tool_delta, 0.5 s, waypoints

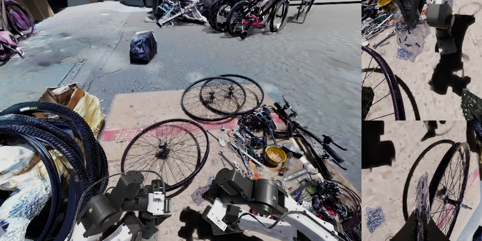R 83 641 196, -60 78 21, -68 -63 38, 6. L -62 616 173, 78 60 17, -2 30 -95, 93. Camera 894, -2 72 69, 100 2 0

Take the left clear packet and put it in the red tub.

R419399467515436606494 L493498500502496500501
